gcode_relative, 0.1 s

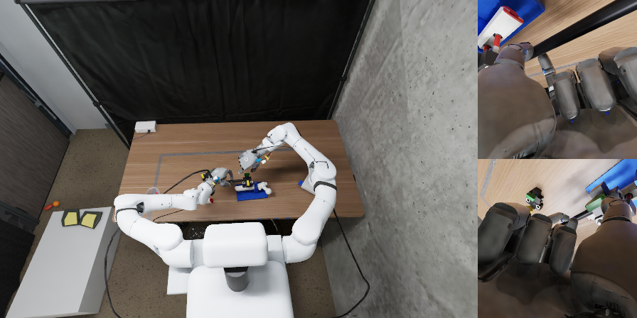R 508 -65 189, 26 2 -96, 7 -100 -1, 40, tips -65 -137 233, -61 -187 234, -30 -144 134, -9 -147 131, 10 -154 123. L 484 20 118, 3 -40 -92, 100 5 1, 9, tips -56 158 220, -56 177 222, -30 153 127, -9 155 123, 10 161 115. Camera -190 -2 1392, 54 -2 -84, -5 -100 -1

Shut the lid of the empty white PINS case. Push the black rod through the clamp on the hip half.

T1 G91 G1 X0.0 Y0.0 Z0.0 A0.0 B0.0 C0.0 S42.9
T2 G91 G1 X-0.6 Y-0.2 Z-0.1 A0.0 B0.0 C0.9 S0.0
